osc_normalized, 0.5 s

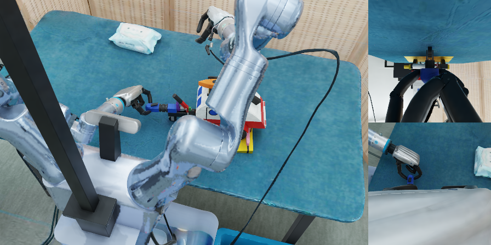R 483 -94 336, -9 74 -67, 99 16 4, 34, tips -8 96 117, -25 122 142, -25 80 84, -39 82 69, -57 80 62. L 385 42 63, 17 -86 -48, 98 20 0, 27, tips 26 93 114, 56 115 139, 46 80 85, 53 84 62, 67 80 48. Camera -353 -277 1058, 57 15 -80, 27 -96 1

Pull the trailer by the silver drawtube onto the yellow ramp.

[0.000, 0.000, 0.000, 0.000, 0.000, 0.000, 0.24, 0.000, 0.000, 0.000, 0.000, 0.000, 0.000, 0.000, 0.000, 0.000, 0.000, 0.000, 0.000, 0.000, 0.000, 0.000, 0.007, -0.030, -0.005, -0.020, -0.001, -0.008, 1.00, 0.000, 0.000, 0.000, 0.000, 0.000, 0.000, 0.000, 0.000, 0.000, 0.000, 0.000, 0.000, 0.000, 0.000, 0.000]
